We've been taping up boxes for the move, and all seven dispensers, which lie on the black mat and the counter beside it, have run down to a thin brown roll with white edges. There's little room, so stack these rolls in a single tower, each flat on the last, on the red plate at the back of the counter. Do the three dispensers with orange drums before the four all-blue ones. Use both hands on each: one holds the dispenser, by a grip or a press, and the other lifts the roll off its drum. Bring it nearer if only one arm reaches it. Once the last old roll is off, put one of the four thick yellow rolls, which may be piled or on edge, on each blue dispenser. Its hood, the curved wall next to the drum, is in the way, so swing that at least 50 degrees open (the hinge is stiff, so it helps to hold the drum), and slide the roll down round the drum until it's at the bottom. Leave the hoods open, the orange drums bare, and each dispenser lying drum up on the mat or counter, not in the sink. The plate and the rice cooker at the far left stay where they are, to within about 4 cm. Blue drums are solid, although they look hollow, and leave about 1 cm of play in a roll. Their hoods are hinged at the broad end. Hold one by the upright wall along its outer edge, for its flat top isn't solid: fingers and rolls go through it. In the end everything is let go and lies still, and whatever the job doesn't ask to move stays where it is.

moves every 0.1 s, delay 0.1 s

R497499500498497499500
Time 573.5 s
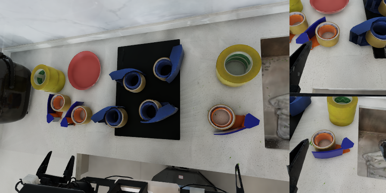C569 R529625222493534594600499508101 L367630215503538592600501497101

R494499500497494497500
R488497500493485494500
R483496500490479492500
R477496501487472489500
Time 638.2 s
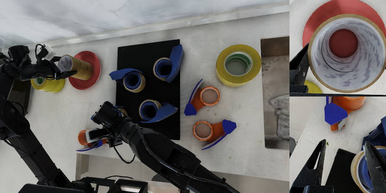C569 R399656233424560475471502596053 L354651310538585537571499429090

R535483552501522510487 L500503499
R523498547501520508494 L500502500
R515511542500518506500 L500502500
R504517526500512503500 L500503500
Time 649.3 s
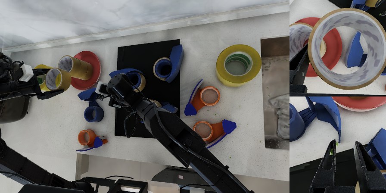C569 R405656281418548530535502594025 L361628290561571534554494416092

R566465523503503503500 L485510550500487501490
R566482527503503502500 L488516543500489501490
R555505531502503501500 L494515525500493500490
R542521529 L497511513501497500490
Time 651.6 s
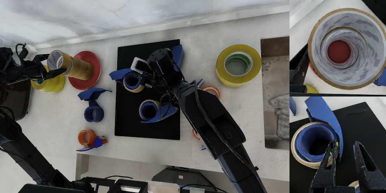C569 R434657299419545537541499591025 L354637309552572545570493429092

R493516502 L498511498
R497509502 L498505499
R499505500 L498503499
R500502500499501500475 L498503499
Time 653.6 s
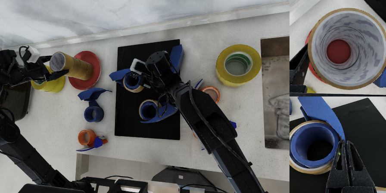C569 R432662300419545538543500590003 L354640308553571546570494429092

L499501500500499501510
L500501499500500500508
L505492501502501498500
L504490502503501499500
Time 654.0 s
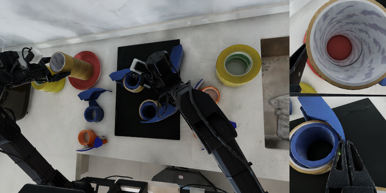C569 R432662300419545538543500590003 L352643308551573545572492431100

L503492502
L503496500
L498494497
L494490494
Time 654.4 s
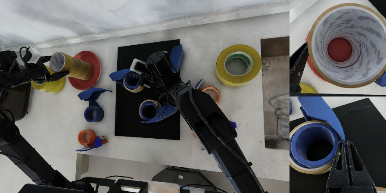C569 R432662300419545538543500590003 L353641308552572546571494430100

L486478489
L480469486
L484464483501498501500
L492465481500498502500
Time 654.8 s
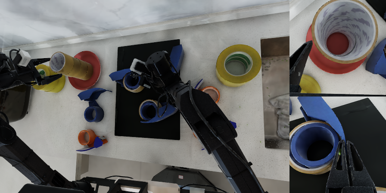C569 R432662300419545538543500590003 L348633303552572545571493430100

L517469474499498504500
L536474468497496505500
L556486465497497504500
L563497467498497504500
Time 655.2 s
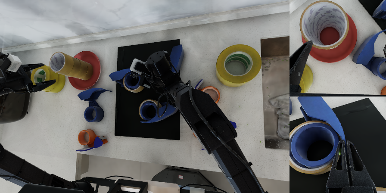C569 R432662300419545538543500590003 L353623294546576546575494434100

L564513469498496502500
L564521472499496501500
L563528475500496500500
L563532477501496499500
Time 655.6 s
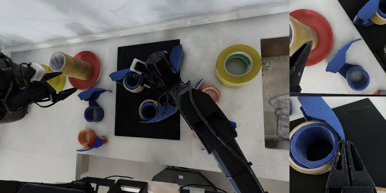C569 R432662300419545538543500590003 L379627284537579549582497442100

L560536479502495499500
L559538480503495498500
L558541483503496498500
L557545485502496499500
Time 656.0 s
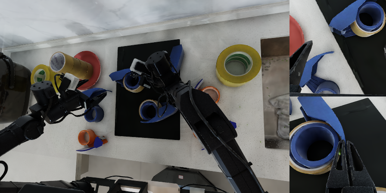C569 R432662300419545538543500590003 L401639279533575557588499452100

L549544491501496500500
L542541496501498500500
L527529502501498500500
L515521504
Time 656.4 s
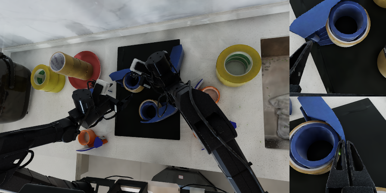C569 R432662300419545538543500590003 L419655278529574561590500457100

L506508504
L503501504
L502498502
L501498502
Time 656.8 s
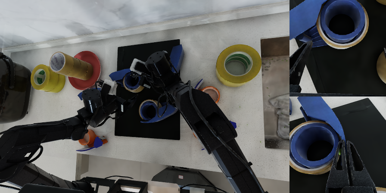C569 R432662300419545538543500590003 L421659279529574561590500457100

L501498501
L501499501
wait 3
L499504507500499499500
L498509514500497500500
L499514515
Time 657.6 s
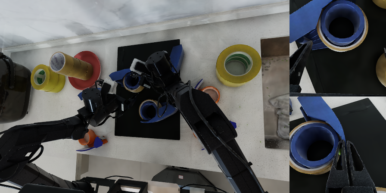C569 R432662300419545538543500590003 L422659280529573562591499458100

L501516513
L503517512
L503517512
L503517512
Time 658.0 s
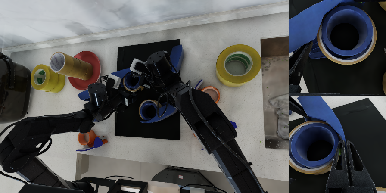C569 R432662300419545538543500590003 L422664285527573562592499460100

L503517513
L503515512
L502514510
L500508506
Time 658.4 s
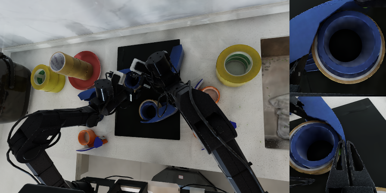C569 R432662300419545538543500590003 L425670290527574562592499460100

L499504502
L498501501500500500460
L498501501500500500460
L498501501500500500460
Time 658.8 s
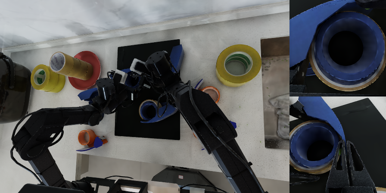C569 R432662300419545538543500590003 L425672291527574562592499460092

L498501501500500500460
L498501501500500500460
hold
hold
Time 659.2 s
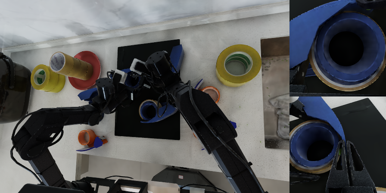C569 R432662300419545538543500590003 L425672291528573562592499460092

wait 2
L499500497500504500490
L499500494500508500490
L498501488499516500490
L497501483499522500490
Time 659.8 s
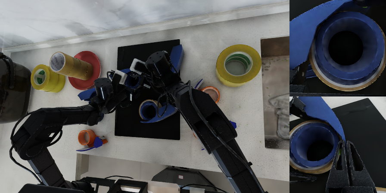C569 R432662300419545538543500590003 L425671290534573560587499452092

L493501479499527500490
L490501477498531501490
L486501478498533501490
L483501480498533501490
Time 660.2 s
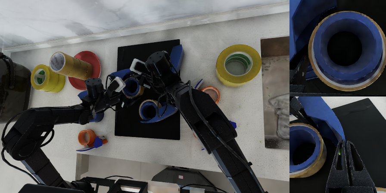C569 R432662300419545538543500590003 L423672282556573540559500419092

L481500484499532500490
L480500486498531500490
L482500491498527501490
L484500494498524501490
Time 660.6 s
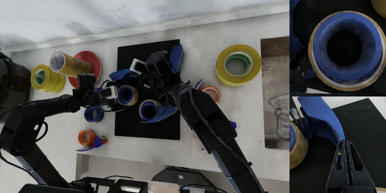C569 R432662300419545538543500590003 L417672274567573510514500401092

L489500497499517500490
L492500499498510500490
L497493500499505500490
L499486500
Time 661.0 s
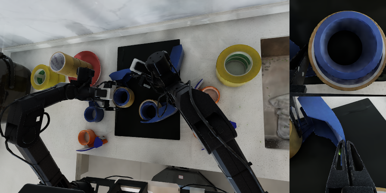C569 R432662300419545538543500590003 L412672272567574493491499400092

L501472500
L502459501
L498451505501496500490
L494450506501493500490
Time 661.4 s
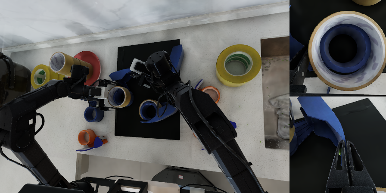C569 R432662300419545538543500590003 L411662272567574493492498400092

R500499500500500500524 L483451512501488501490
R500499500500500500524 L471452518501483503490
R504493498501500500516 L464455523501481503490
R508487497 L463456525501481502490
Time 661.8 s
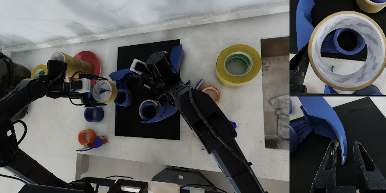C569 R432663299420546538543501590025 L403644277566575504511497401092

R516476495500505499500 L462460526500481502490
R524463497501510498500 L462461527500481501490
R530461500499520496500 L461463528501480500490
R532463503498528495500 L460465529501480499490
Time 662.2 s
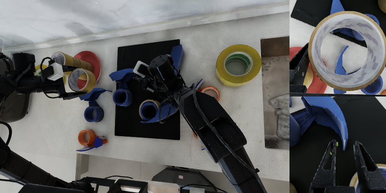C569 R440660297427552544553502585025 L388629286560577521537496407092

R528468502497529495500 L459473530501480498490
R525473502495530495500 L457479533501479498490
R525479503494531495500 L455489533501479497490
R524483503493530496500 L455497534502480497490
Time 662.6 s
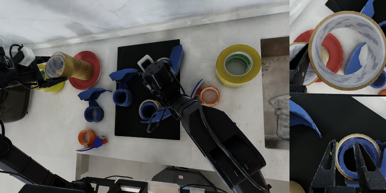C569 R453653298459564565585500553025 L370619298553575538563495422092

R524485506492530498500 L460506529502482498490
R524488507492530499500 L466510526503484498490
R526493509492530500500 L480509515502490498490
R527499510492530500500 L490508507500494499490
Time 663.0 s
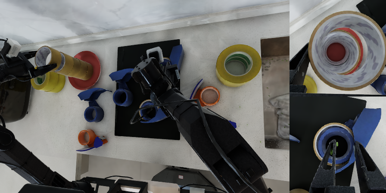C569 R465650300493574567599501510025 L355621308545572553580495440092

R525508512492526500500 L498505502499497499490
R524516514492523501500
R517517513495515501500
R510516511497508499500 L502499500
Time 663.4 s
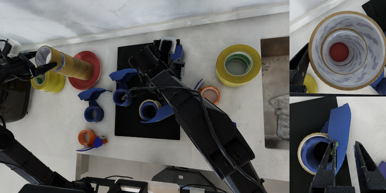C569 R474653304513581558597502476025 L353623309543572554582494443092

R504510506499504500500 L502499500
R501504504 L502498499
R501499503 L501498500
R501497503
